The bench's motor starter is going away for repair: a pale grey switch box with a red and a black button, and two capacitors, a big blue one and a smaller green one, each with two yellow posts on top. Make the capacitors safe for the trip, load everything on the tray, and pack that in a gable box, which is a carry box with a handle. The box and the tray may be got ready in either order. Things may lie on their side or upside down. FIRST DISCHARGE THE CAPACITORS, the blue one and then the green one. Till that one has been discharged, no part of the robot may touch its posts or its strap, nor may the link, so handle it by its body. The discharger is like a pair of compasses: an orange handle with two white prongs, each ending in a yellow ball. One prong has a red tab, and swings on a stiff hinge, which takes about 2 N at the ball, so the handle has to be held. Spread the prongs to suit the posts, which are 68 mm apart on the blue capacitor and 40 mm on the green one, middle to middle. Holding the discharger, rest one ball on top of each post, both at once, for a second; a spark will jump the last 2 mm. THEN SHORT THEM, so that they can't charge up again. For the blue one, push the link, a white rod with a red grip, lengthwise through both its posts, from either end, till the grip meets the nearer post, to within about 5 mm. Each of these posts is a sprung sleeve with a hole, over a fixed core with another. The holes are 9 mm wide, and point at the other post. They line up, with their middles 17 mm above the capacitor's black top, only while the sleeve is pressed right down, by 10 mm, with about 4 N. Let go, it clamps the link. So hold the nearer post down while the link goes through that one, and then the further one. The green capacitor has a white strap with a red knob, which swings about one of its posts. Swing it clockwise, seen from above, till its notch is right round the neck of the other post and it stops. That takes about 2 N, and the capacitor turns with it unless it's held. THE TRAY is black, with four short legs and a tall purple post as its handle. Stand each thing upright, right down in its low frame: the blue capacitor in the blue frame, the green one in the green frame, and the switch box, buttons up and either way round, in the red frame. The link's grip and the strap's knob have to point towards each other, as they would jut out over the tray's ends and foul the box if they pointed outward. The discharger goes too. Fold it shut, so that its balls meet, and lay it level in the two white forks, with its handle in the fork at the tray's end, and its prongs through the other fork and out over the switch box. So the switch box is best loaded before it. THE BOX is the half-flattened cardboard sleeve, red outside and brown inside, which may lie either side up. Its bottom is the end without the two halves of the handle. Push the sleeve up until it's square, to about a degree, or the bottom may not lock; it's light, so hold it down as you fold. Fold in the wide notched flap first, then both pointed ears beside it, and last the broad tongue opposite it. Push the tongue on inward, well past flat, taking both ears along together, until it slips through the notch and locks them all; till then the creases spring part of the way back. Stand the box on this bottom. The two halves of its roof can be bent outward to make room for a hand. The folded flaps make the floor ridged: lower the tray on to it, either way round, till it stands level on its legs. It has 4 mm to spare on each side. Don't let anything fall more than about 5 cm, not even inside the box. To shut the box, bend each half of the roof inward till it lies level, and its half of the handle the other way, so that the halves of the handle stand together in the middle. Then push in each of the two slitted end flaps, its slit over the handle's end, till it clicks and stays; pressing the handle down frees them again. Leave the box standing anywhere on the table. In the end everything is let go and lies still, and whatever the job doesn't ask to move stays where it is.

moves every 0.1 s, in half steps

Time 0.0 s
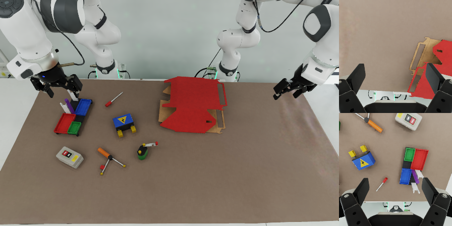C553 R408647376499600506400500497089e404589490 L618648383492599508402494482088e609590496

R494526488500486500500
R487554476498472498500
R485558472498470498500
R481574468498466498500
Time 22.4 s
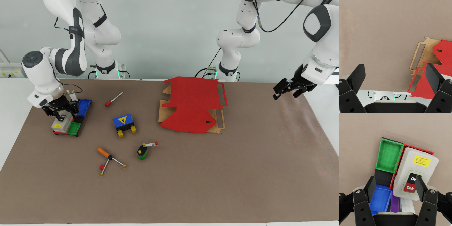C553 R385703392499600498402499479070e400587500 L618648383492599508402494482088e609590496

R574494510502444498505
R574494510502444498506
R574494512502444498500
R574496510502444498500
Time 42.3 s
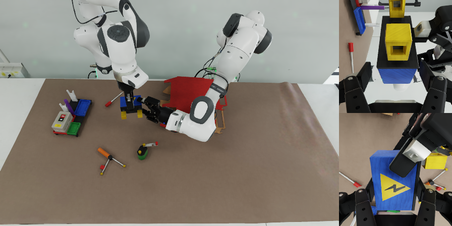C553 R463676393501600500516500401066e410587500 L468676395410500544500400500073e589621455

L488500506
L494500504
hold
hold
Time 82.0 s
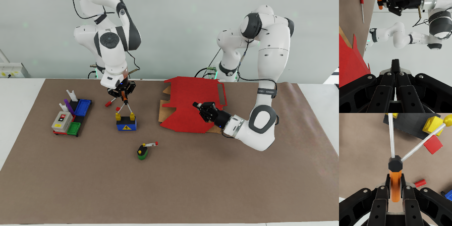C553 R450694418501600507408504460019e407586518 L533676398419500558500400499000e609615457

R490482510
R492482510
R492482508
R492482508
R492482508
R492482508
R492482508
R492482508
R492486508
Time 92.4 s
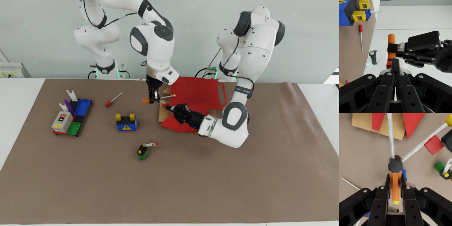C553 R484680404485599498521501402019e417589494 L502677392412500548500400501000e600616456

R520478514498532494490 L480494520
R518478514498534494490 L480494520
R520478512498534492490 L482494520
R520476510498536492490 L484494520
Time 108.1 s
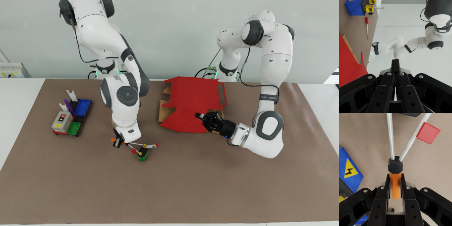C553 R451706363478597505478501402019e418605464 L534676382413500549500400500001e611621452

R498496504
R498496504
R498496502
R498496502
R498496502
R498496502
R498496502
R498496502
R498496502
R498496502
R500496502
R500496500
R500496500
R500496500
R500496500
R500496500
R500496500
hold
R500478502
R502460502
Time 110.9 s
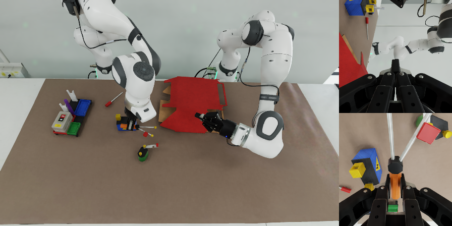C553 R463691375477597502493500400019e419598474 L534676382413500549500400500001e611621452

R553468571500480500490
R552466573500480500490
R553468569500480500490
R555468569500480500490 L470500501
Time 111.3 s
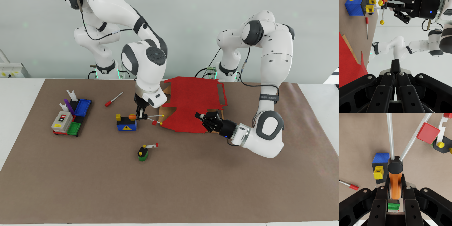C553 R471686385476597499504500400019e419594481 L534676382413500549500400500001e611621452

R555468569500480500490 L440500505500496500499
R555470569500480500490 L416502506
R557468569502480500490 L406502512502494500499
R557468571502480500490 L406502520502494500499
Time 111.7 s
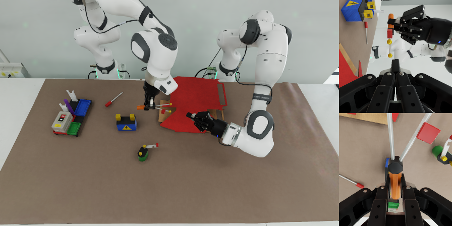C553 R480680395475597496514500401019e420592487 L523676383412500548500400501001e608621453

R557468567502480500490 L418500522504494500499
R539478547502486498490 L421498530
R521490528502492498490 L423496536
R508500512 L427496538
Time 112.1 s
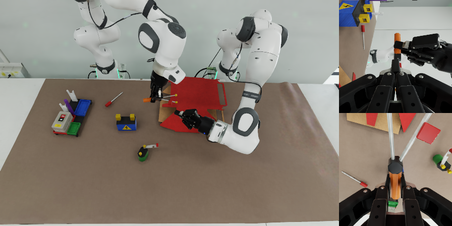C553 R486676401474596494522499402019e420591490 L510676386412499547501400500001e603620454

R502504504 L433496541
R502506504 L441496539
R504504502 L449498535
R504504502 L465498525
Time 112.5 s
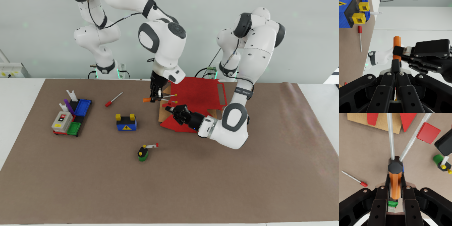C553 R485677402474596494522500402019e420591491 L501676391412499547500400499001e600618455

R504504502 L482498516
R504504502 L492498508
R504504506502510496490 L498498504
R504504508502520496490 L498498504
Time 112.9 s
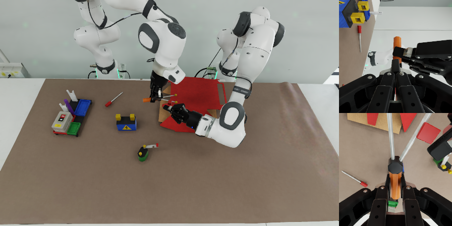C553 R485677402474596494521500402019e420591491 L499676392412500547500400499001e600617456

R504502510502528496490 L498498504
R506502514502534496490 L498498504
R510502514502536496490 L498498504
R512500514502538494490 L498496504
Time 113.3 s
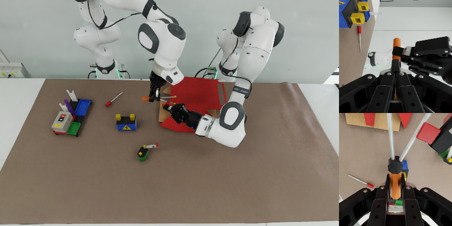C553 R484677403473596496508499400019e420591491 L499676392412499547500400499001e600617456

R516500512504538494490 L500498504
R516498510504538494490 L500498504
R516498508504538494490 L502498506
R516500504502538494490 L502500506
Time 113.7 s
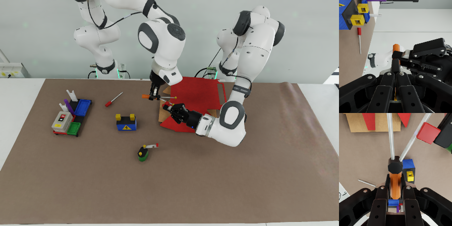C553 R484677406473596501492499400019e420591491 L499676392411499546500400499001e600616457

R516500502502540496490 L502500508
R516500500502540496490 L502500508
R516500498504540496490 L502500510
R518502498504540496490 L502500510
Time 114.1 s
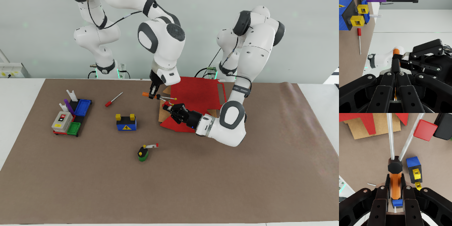C553 R484677408474597504477498403019e420591490 L499676392411499545500400499001e600616457

R518502496504540496490 L502502510
R520502496504540496490 L502502510
R520502496502540496490 L502502510
R520502496502540496490 L502502510
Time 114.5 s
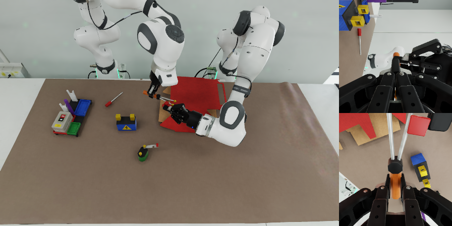C553 R485677409476597508461498408019e420592489 L499676392411499545500400499001e600616457

R520502496502542496490 L502500510
R522502496502542496490 L502500510
R522502494504540496490 L502500510
R522500492504540496490 L502500508
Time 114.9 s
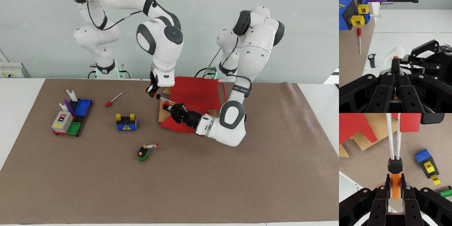C553 R486677411478597512447499415019e420592489 L499676392411500545500400499001e600616457

R520500490502530496490 L502500508
R516502484502522498490 L504500508
R512502482502516498490 L504500510
R512502482502514498490 L504500510
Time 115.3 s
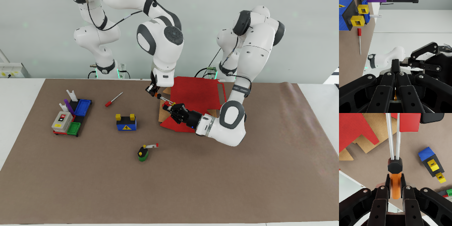C553 R486677412479597514442499419019e421592489 L499676392411499545500400499001e600616457

R512502480502514498490 L504500510
R510502480502512498490 L504500508
R510502480502512498490 L504500508
R510502478502512498490 L504500508
R510502478502512498490 L504500508
R510502478502512498490 L504500508
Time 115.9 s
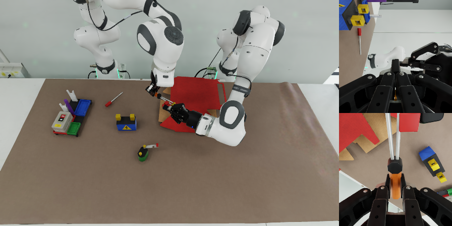C553 R486677412478597514441499419019e421592489 L499676392411500545500400499001e600616457

R510502478500512498490 L504500508
R510502478500512496490 L504500506
R508502478500510498490 L502500506
R506502478500508498490 L500498508
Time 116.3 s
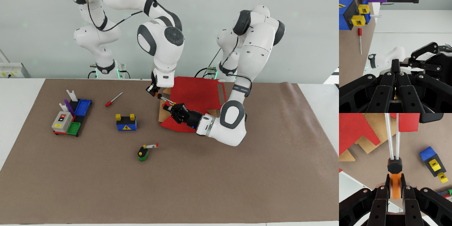C553 R487677412479597515440500420019e421592488 L499676392411500545500400499001e600616457

R506500478500508498490 L500498508
R506500478500508498490 L500498508
R506502478500508498490 L500498508
R506502478498508498490 L500498508
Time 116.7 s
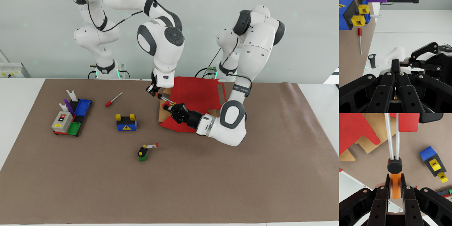C553 R487677412479597516440500420019e421592488 L499676392411500545500400499001e600616457

R506502478498508498490 L500498508
R506502478498508498490 L500498508
R506502478498508498490 L498500506
R506502478498508498490 L498500506
R506502478498508498490 L508498492
R506502478498508498490 L518498478
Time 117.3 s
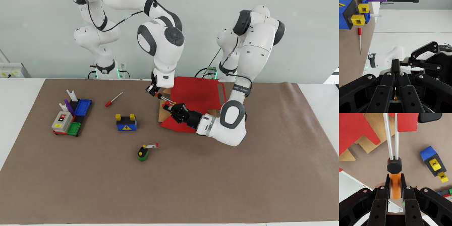C553 R487677412479596516440500420019e421592488 L499676392411500545500400499001e600616457

R506502478498508498490 L539498463
R504502478498508498490 L557500449
R500504482498506498490 L577502440
R500504486 L589506434
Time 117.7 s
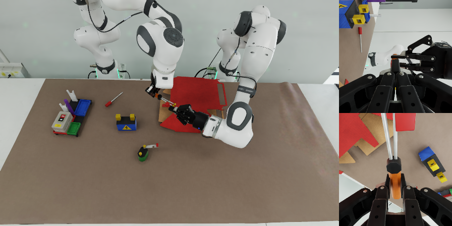C553 R487676410480597516438500422019e421593487 L507674389411500546501400500001e602616457

R506504492 L590512428
R478506498500508498490 L561514439
R454508507500514498490 L531516447
R428508514500520498490 L505516456
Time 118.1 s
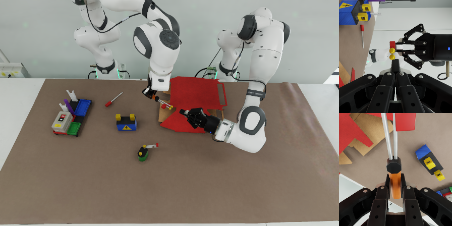C553 R483677408480597517434499425019e420592487 L517674385411499546502400500001e605618455

R434506523500518498490 L495514462
R427504534500520496490 L493514464
R423502540498522496490 L495512464
R413504544498524494490 L495514464
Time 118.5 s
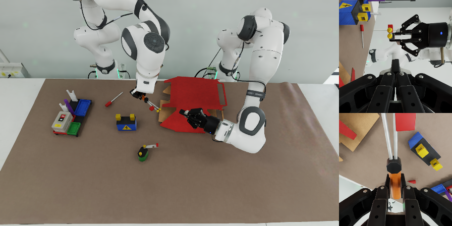C553 R471678408481596519426499432019e417590491 L517674385411499546502400500001e605618454

R429504541498520494490 L495514464
R425504542498520494490 L495514464
R425506542498522496490 L495514464
R417508542498524496490 L495514464
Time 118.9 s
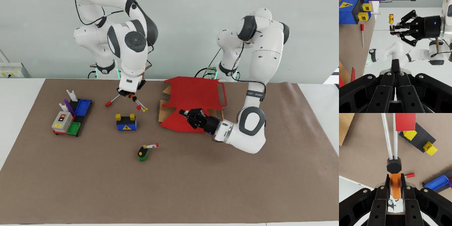C553 R458678410483596521419498441019e412588497 L517675385412499547501400499001e605619454

R433508539498520494490 L495512464
R431508537498520494490 L497506466
R429508539496520494490 L499498472
R421508538496524494490 L502492480
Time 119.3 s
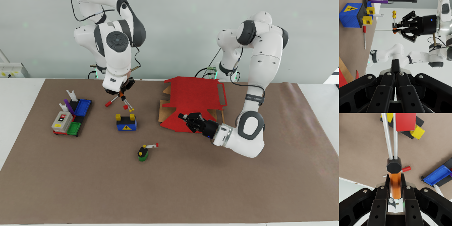C553 R446679412485596522413498450019e409587503 L516677381411499547500400498001e605622451

R437506537496520494490 L504490490
R433506537498520494490 L504492498
R431506537498522494490 L502496504
R423508536498524494490 L502498504
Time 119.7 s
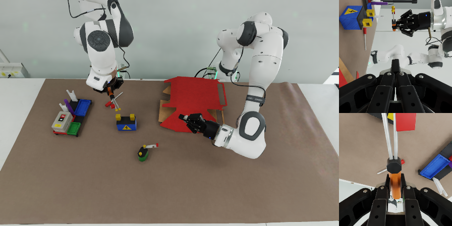C553 R434679414488596524408498460019e406586508 L516676380411499546500400499001e605623451

R439508535496520494490 L500498506
R437508535496520494490 L502498504
R435508535496520496490 L502498504
R425508534496524496490 L502498504
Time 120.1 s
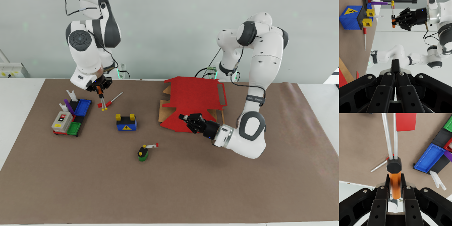C553 R422680416491596525404499470019e404586512 L516676380411499546500400499001e605623451

R439508531496520496490 L502496504
R435508531494520496490 L502496504
R433508531494520498490 L502496504
R423508532496522498490 L500498506
